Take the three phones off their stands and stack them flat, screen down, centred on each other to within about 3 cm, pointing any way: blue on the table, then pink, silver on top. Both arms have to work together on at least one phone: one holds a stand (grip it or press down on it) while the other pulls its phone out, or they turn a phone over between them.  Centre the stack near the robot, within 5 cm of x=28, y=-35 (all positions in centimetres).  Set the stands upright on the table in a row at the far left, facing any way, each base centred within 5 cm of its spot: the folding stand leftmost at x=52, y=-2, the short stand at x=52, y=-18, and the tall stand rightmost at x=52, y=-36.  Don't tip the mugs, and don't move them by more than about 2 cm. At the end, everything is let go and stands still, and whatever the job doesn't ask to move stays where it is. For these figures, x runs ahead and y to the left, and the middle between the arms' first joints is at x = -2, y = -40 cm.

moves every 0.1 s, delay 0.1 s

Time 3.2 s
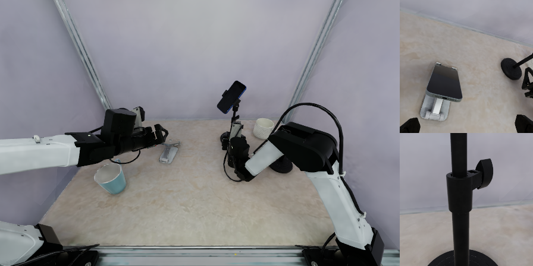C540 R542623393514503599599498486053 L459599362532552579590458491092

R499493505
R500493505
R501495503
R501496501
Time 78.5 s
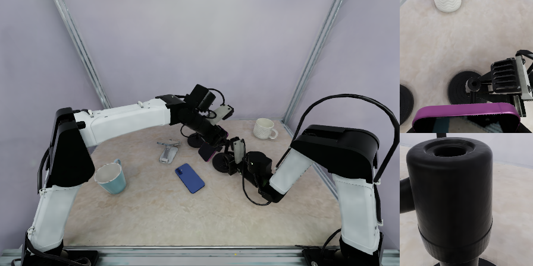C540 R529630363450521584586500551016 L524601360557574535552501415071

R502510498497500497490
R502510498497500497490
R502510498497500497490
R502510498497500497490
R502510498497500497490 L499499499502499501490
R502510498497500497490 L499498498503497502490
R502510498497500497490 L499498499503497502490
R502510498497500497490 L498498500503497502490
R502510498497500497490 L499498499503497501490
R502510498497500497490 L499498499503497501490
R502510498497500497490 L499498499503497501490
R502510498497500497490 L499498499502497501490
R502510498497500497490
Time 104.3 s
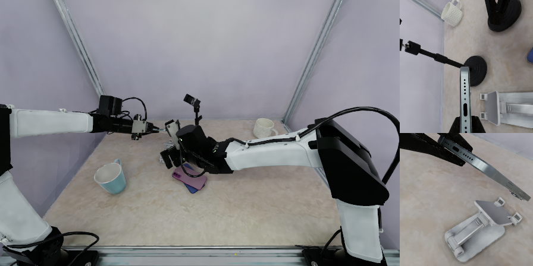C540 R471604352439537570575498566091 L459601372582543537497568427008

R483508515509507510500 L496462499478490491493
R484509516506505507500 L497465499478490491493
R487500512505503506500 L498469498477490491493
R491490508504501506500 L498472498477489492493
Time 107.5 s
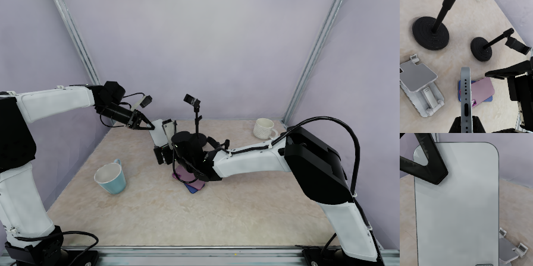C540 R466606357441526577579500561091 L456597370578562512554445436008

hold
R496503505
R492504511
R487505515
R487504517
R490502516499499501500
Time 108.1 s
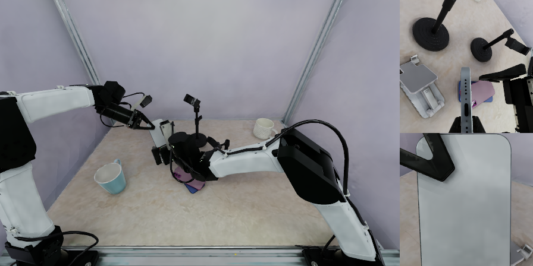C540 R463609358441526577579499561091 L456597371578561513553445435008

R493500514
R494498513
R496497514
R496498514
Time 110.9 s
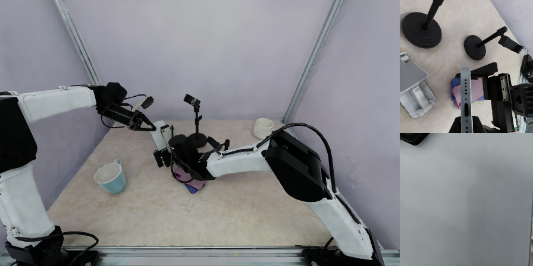C540 R463616361441531574578498562091 L458597368580560508551441437008

R499468490503501505500 L492501511505498503493
R497472493503501505500 L493502510505498503493
R496472492502500505500 L495502507503498503493
R496472492502500505500 L497502505503499503493
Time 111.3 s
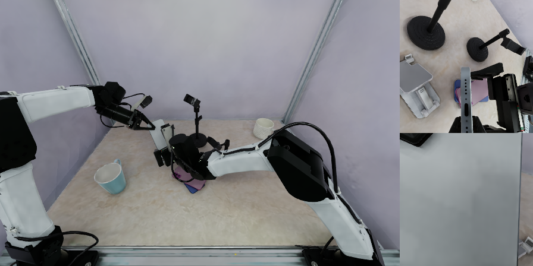C540 R464615361441531575578498562091 L456597370579560511552443436008

R496472492502500505500 L499501503
R496473492502500505500
R496474491502500505500
R497475492502500504500
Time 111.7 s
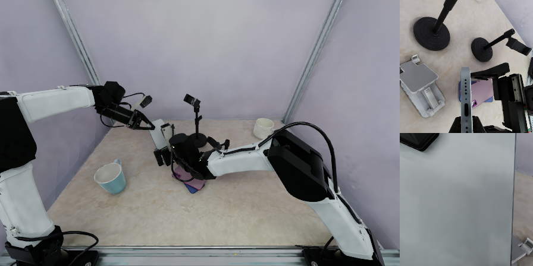C540 R464615361441530575579499562091 L456598371578562513554445436008

R498475494502501504500
R498478494502500504500
R497486494501500503500
R497497495
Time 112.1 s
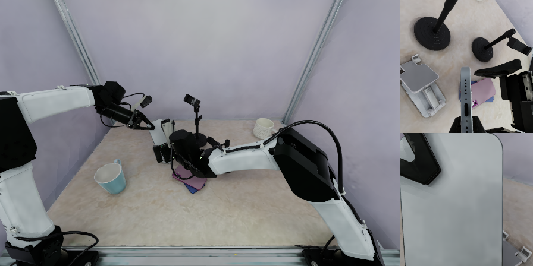C540 R464608361441527576579500561091 L455598371577562513554446436008

R498506497
R499508500
R500508501
R500507501
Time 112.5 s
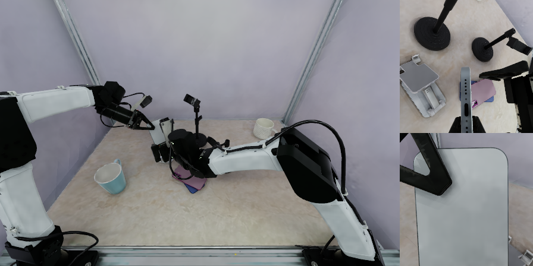C540 R463607359441526576579501561091 L455598371577562513554446436008

R500507501
R500507501
R500507501
R500507501
R500507501
R500506501
R500506501
R500506501
R500506501
R500505501
R500504501
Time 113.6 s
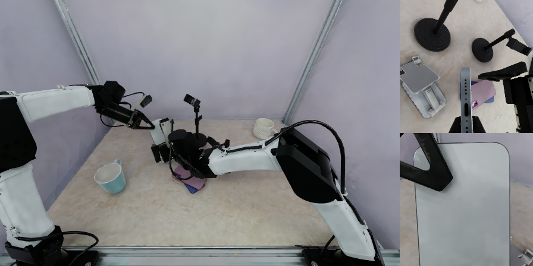C540 R463608359441526576579501561091 L455597371577562513554446435008

hold
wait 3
R498500504
R495501507
R492502510
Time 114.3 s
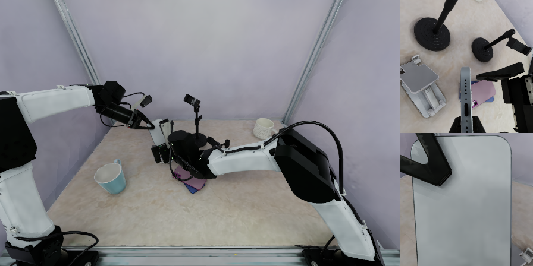C540 R463608360441526576579501561091 L455597371577562513554446436008

R492502510
R494504510
R496504509
R496505508500499497500
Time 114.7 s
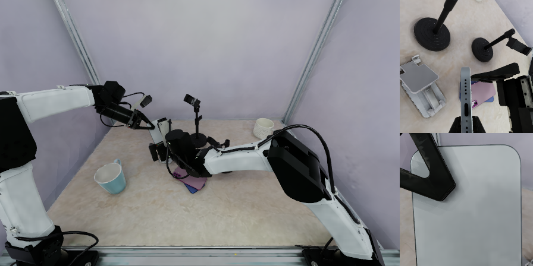C540 R460608362441524577579502561091 L455597371577562513554446436008

R496507507500499497500
R495507506500498497500
R497507504499498497500
R499506503499498496500
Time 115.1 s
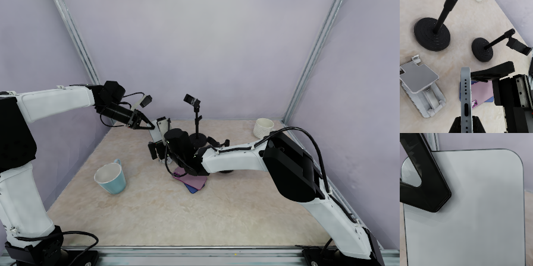C540 R458609365441523577580502561091 L455597371577562513554446436008

R500504501499498496500
R500503500500498497500
R500503500500499497500
R500503500500499497500
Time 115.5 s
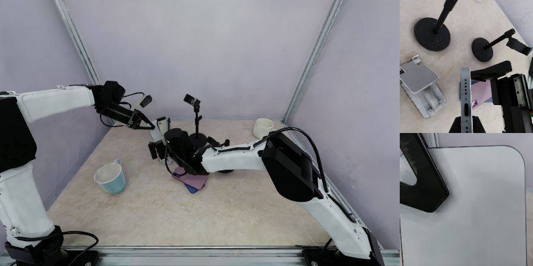C540 R458609365441524577579502561091 L455597371577562513554446436008

R500503500500499497500
R500502500
hold
hold
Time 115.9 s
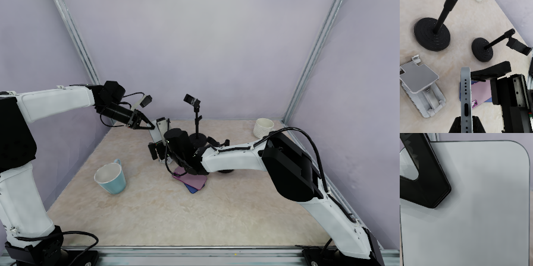C540 R458610365440525576579500561091 L455597371577562513554446436008

hold
hold
hold
R500499500500500500460
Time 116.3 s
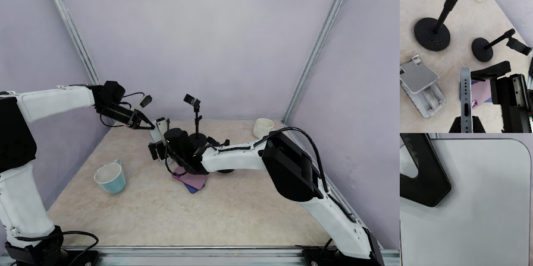C540 R458610365441526576579500562091 L455597371577562513554446436008

R500499500500500500460
R500500500500500500460
R499499499500499501460
R499499499500499501460
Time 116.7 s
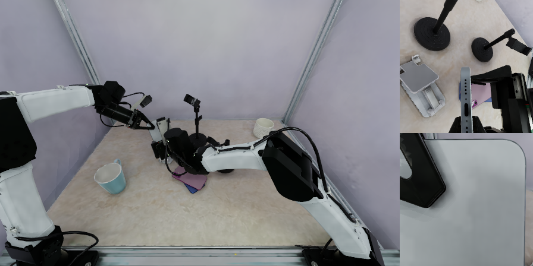C540 R459610365441526577579499561071 L455597371577562513554446436008

R499500499500500501460
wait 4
R497484501502500505490 L498507499498499501537
R496469502504500509490 L497513498496499503537
R496469503504500509490 L497513499497499503530
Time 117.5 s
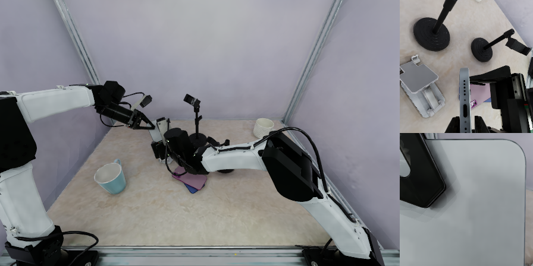C540 R458610365441526576579500561071 L456597371578562513554445436028

R497468503505501509490 L496514499497499504500
R504474504504501508490 L490509498497499504500
R511481504504502507490 L484504497497499504500
R521491500500502504490 L476499495497498505500
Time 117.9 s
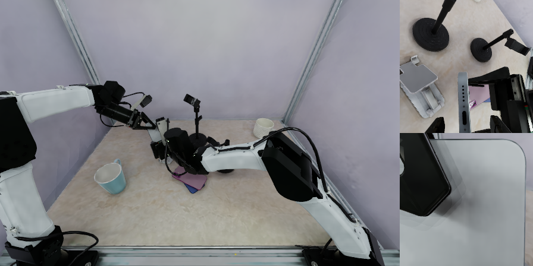C540 R458610365439525576578501563071 L455597371578561512553445435043

R530501495495502500490 L470496494497497505500
R534499486490503496490 L476507491497493509508
R533483480487503496490 L486516488498491513508
R522464483491503501490 L493517487498492513505
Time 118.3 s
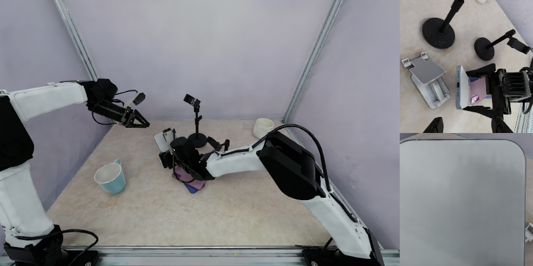C540 R467625362444541572579498562071 L448594370576563516557447437051

R523464480490503499490 L498529490498488517500
R525476474487503496490 L502539494499485520500
R523487475488502494490 L500541496498486519500
R525495468486502491490 L500542499499483520500
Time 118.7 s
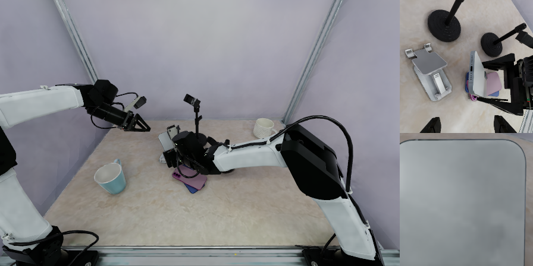C540 R473621357448551568580501560071 L452600365568571519566453441051

R525497462484501488490 L497541504502481522500
R529497458481501486490 L497548501503478525500
R530495456480501485490 L500548499503477526500
R529492463479502485490 L499547502505476527500
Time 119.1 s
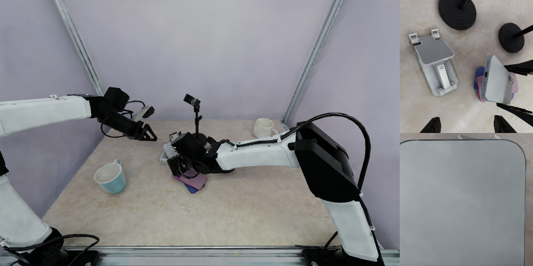C540 R478627349456568559579499561071 L455608363555579525577463447051

R527488469479502485490 L495545504506474527500
R524488479480503486490 L493543507508474527500
R524497485479503485490 L492542507508474526500
R525513492481504485490 L491541511508476523500
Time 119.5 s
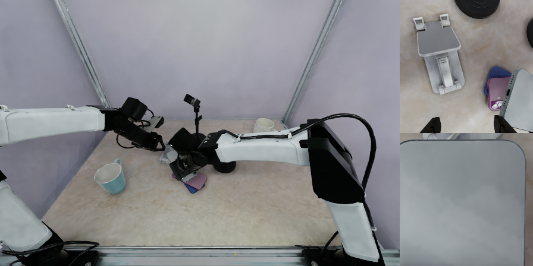C540 R483625341466583543579500561071 L460618361535587535588482457051

R525530495482504485490 L489544513506477521500
R526538496487504486490 L484542514505481517500
R521531495491503490490 L482535514504485514500
R513518495496502494490 L482526513504488510500
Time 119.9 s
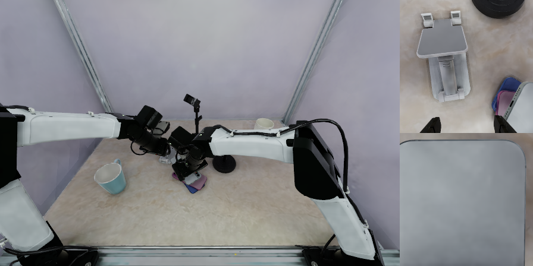C540 R487634340477592530580501560071 L463625364520588542594494468051

R509508497498502497490 L484522510504490509500
R508509498499502497490 L485520507503492509500
R509512497499502497490 L485519505502493509500
R509515497499502497490 L484519503501493509500
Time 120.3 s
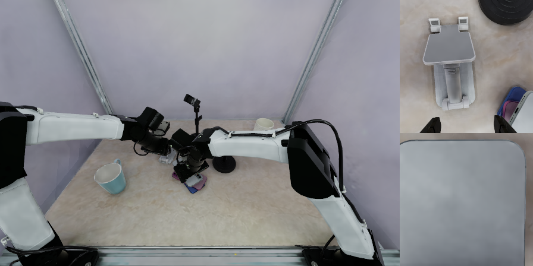C540 R488636340478593528580501560071 L463626366518587546596495471051

R509516497499502497490 L485518503501493508500
R509515498499502497490 L485517503502493508500
R508513498500502497490 L485517503502493508500
R508510499500502497490 L485518503501493508500
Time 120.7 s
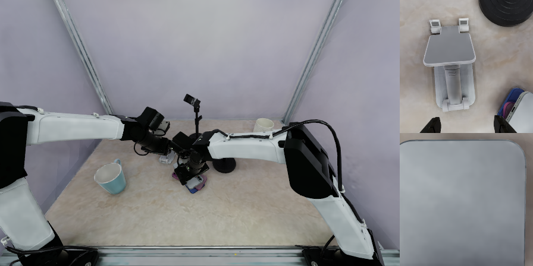C540 R489639340479594527580501560071 L463626367518587546596495471051

R507507498500502497490 L484518502501493509500
R508506499500502497490 L484519501500494509500
R507504499500502498490 L485518500500494508500
R508504499500502498490 L488514500500496507500
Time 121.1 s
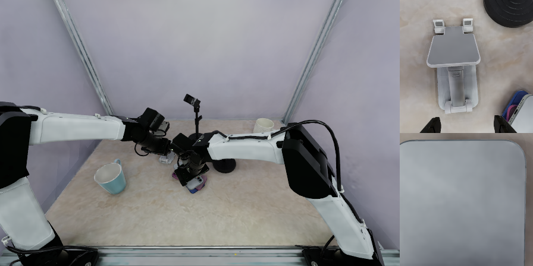C540 R489640339479594527580501560071 L461628367515587547596497473051

R508504499500502498490 L491506501501497505500
R507503499500502498490 L496499503502498503500
R505499500 L498497502
R504499500 L500498501
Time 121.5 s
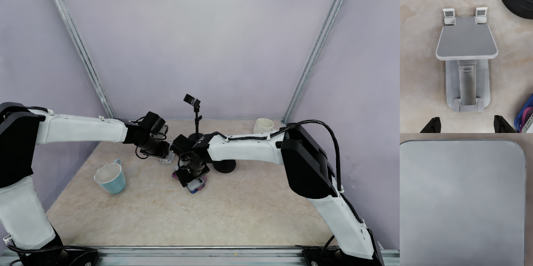C540 R489642339480594527580500559071 L459631367509588547597503477051

R504499500 L501498500
R504499500 L501498500
R504499499 L501498500
R504499499 L501498500
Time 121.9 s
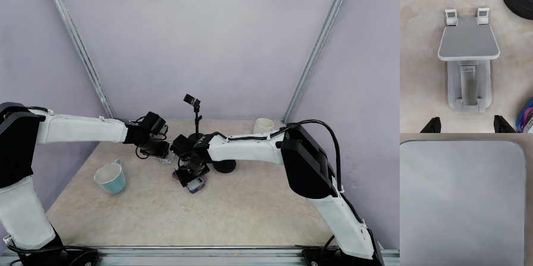C540 R489642339480594528581500559071 L458631367508588548597503477051

R504499499 L501498500
R504499499 L501499500
R503499498 L501498500
R502499498 L501498500
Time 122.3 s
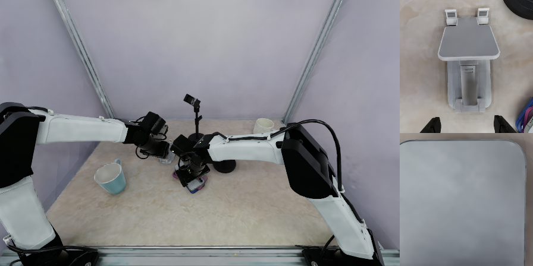C540 R490642340480594528581500558071 L458631367508588548597503477051

R502499498 L501498500
R502499498
R502499498
R501499498 L501498500
hold
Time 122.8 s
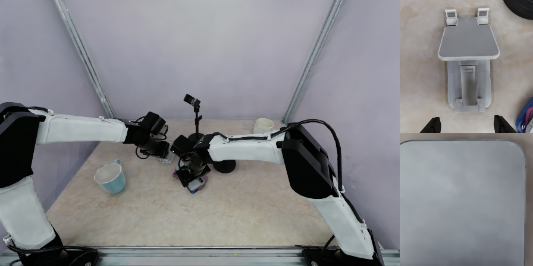C540 R491642339481594528581499558071 L458631367508588548597503477051

hold
hold
R498499500
R498499500500500500521
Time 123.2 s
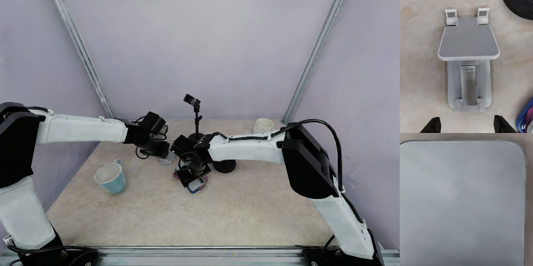C540 R491642339482594528581499558071 L458631367508588548597503477051

R498499500500500500521
R498498500500500500520
R497498502
R497498502
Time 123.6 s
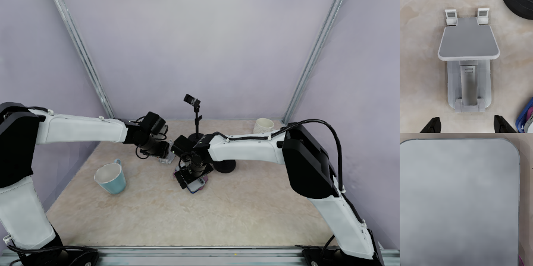C540 R491642339483595527581498558090 L458631367508588548597503477051

R497498502
R496498502
R497498502
R497498502
R496499503
R496499502
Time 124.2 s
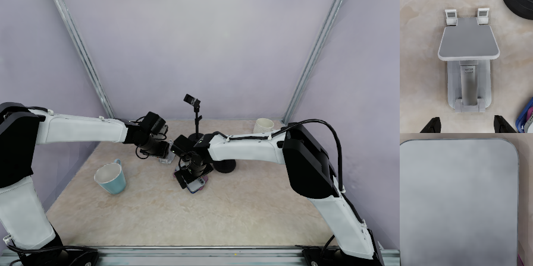C540 R491641339483595527581498558091 L458631367508588548597503477051

R497492502
R499486501
R501474497
R503464494
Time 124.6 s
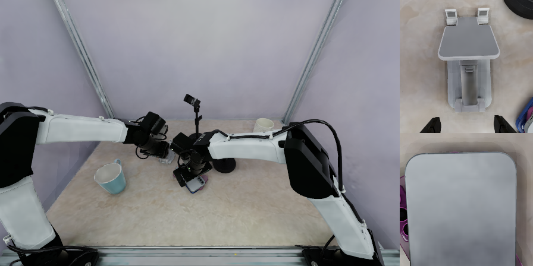C540 R490638340481594528581499558091 L458631367508588547597503477051

R509457482
R515453470501500500500
R528450462501498501500
R539454458501497500500
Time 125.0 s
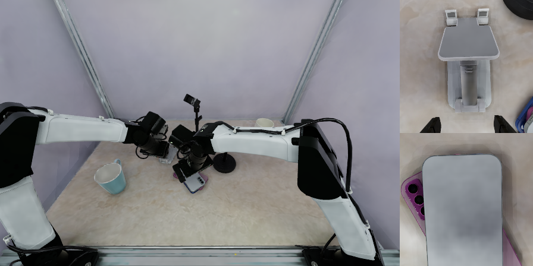C540 R491628336481594528582500558091 L458631367508588548597503477051

R550464467
R552472479499499498500
R545484489499500496500
R538491494498501495500
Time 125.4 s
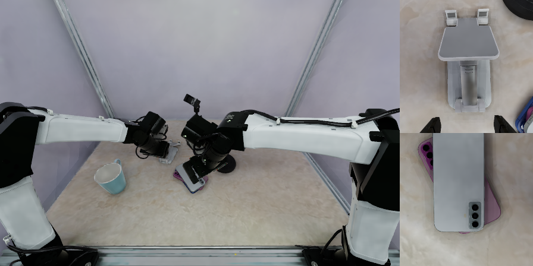C540 R503612327477593529581502559091 L458631367508588548597503477051

R525501497498501495500
R518508496498500495500
R512511495498498495500
R510510495498498496500
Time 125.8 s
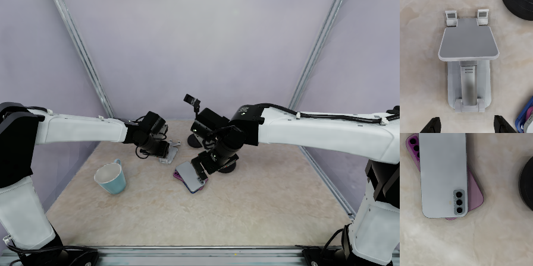C540 R509609327478593529582501557091 L458630367508587548597503477051

R508508496499498496500
R508508496499498497500
R507506497499498497500
R505503498
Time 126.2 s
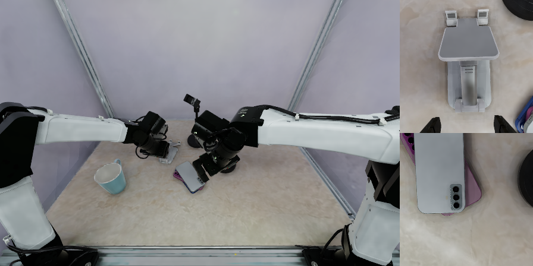C540 R510611326481594528582500558091 L458630367508587548597503477051

hold
hold
hold
hold
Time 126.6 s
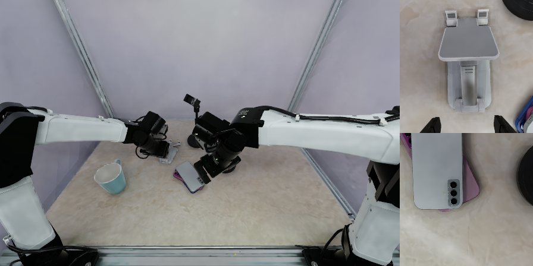C540 R511611325481594528581499559091 L458630367508587548597503477051

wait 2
L501505503
L502510505
L504517510
L505523513
L505524512
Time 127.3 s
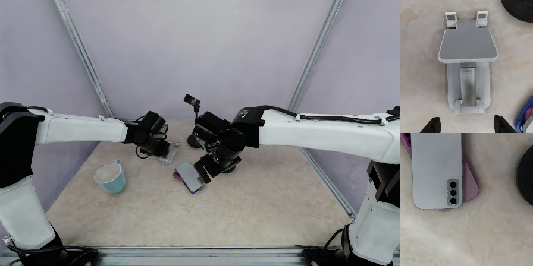C540 R511611326481594527581499559091 L459630368509587548597503477051

L504528511
L504525510
L505524511
L504523510
